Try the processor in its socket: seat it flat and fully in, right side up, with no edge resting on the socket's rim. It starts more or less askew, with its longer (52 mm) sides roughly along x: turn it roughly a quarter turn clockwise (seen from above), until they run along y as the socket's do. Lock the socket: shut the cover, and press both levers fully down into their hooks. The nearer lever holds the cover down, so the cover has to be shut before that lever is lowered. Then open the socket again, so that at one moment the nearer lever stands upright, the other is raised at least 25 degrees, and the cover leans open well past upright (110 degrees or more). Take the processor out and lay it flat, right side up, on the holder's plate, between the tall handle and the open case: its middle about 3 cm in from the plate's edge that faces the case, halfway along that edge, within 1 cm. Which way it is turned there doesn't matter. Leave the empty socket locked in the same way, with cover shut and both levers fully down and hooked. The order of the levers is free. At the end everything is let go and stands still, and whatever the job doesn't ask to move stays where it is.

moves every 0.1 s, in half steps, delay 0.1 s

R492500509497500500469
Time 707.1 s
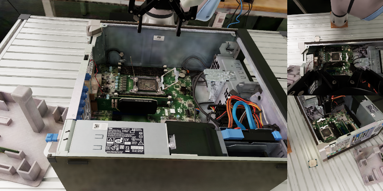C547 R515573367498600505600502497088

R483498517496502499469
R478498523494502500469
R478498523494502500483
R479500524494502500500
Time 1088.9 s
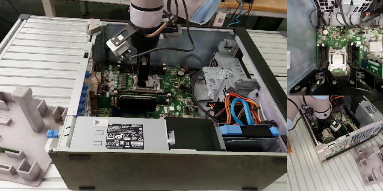C547 R507613370499600499502499400067

R502506501
R502508501
R500506500
R502506501
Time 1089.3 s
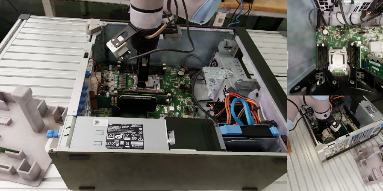C547 R507614370499600499502499400067

R503506500
R503508500
R501506498
hold
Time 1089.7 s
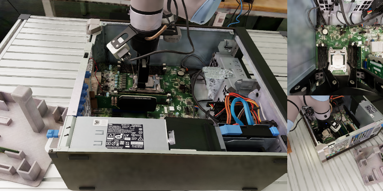C547 R507615370499600499502499400066

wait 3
R500502500
R502504501
R502506501
R502506501
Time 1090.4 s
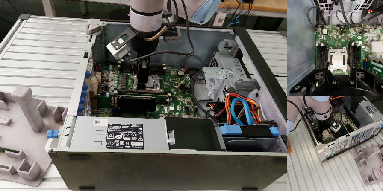C547 R507616370499600499502499400066

R502506501
R502506501
R502506501
R502506501
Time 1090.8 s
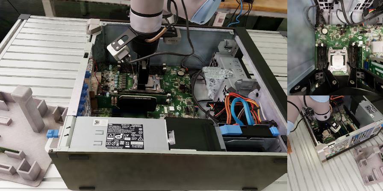C547 R507617370499600499502499400066

R502506501
R502504501
R500504503
hold
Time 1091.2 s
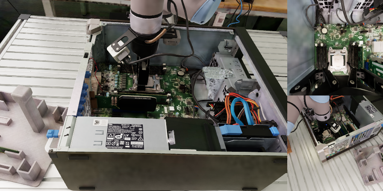C547 R507617370499600499502499400067

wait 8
R500500500500500500494
R500500500500500500494
R500500500500500500494
hold
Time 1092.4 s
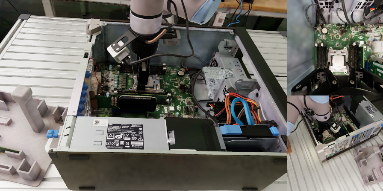C547 R508618370499600499502499400061

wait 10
R502498501
R502494501
R502492501
R502490501
R502490501
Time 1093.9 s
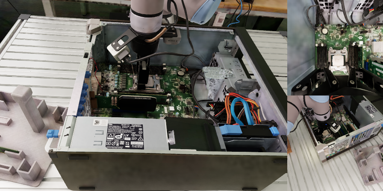C547 R508617370499600499502499400061

R502488501
R502492501
R502496501
hold
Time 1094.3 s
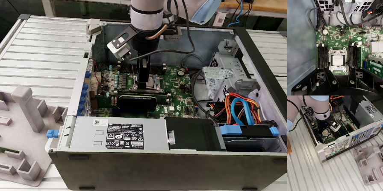C547 R508615370499600499502499400061

hold
R502494501
R503490500
R504486501
R504488501
R504488501
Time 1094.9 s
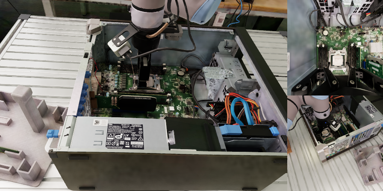C547 R508613370499600499502499400061

R504488501500500503500
R507488501499500507500
R507488501501500511500
R507488501501500511500
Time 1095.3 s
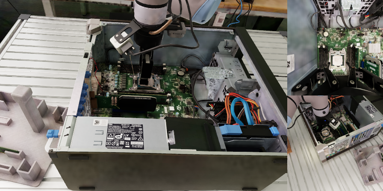C547 R509611370497600498502498400061

R507488501501500511500
R507490501499500510500
R508490499498500511500
R507490498498500514500
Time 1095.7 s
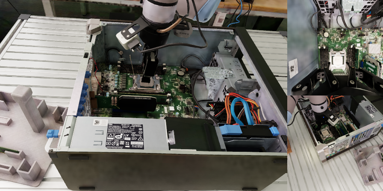C547 R510609371490599499502499400061

R507490498500500516500
R505494497499500510500
R503498497
R501498496
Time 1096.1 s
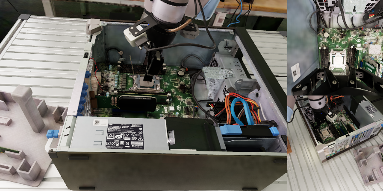C547 R511608371482598499502500400061

hold
hold
R501506498500500494506
R500514497498500490506
R498518499499500486506
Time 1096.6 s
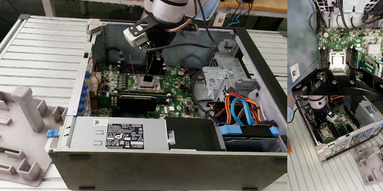C547 R511609371485599499502499400066

R500516497499500489500
R501510498501500493500
R500510497500500494500
R498510499499500492500
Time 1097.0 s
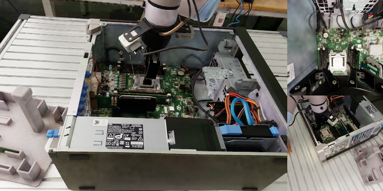C547 R511612371490600499502499400067

R498512499499500492500
R501510498499500492500
R501510498500500494500
R500508497500500494500
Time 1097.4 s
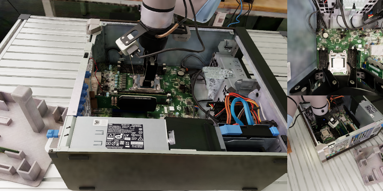C547 R511614371495600499502499400067

R498508499500500494500
R498506499
R498506499
R501506498500500497500
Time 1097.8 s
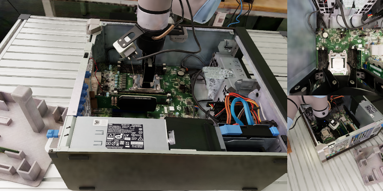C547 R511615371498600499502499400067

R501506498
R501504498
R500504497
R500504497
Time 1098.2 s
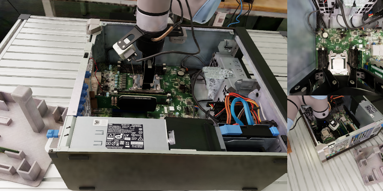C547 R511616371499600499502499400067

R498504499
R500504500
hold
R501504498
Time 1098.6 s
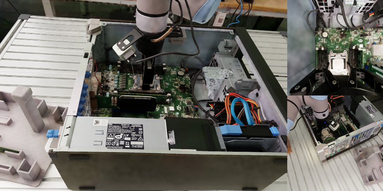C547 R511617371499600499502499400067

R501504498
R501506498
R501504498
hold
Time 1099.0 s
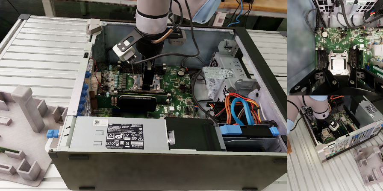C547 R511617371499600499502499400067

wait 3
R500500497
R500500497
hold
R500498497
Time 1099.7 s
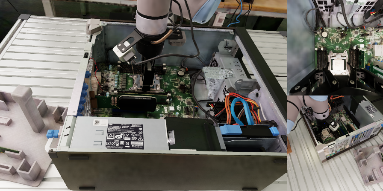C547 R511618371499600499502499400067

R498498496500500500493
R500498497500500500493
R500500500500500500493
hold
hold
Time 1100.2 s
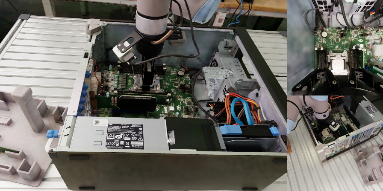C547 R511618370499600499502499400060

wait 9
R501496498499500504500
R501494498499500510500
R500492500499500520500
R500490500499500526500
R501488498498500530500
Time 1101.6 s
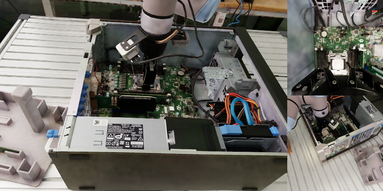C547 R511617370491600499502499400060

R501488498499500531500
R501488498498500533500
R501488498500500534500
R503488500499500531500
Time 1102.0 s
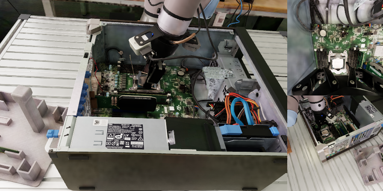C547 R511615370472596498502499400060

R503488500499500531500
R504488498499500526500
R504488498499500526500
R506488500500500518500
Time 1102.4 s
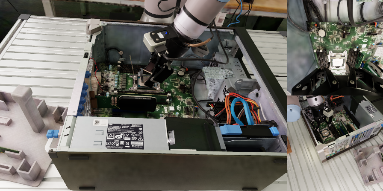C547 R512613370454589498502499400060

R507488498500500516500
R508488499499502510500
R508488499499502507500
R508488499
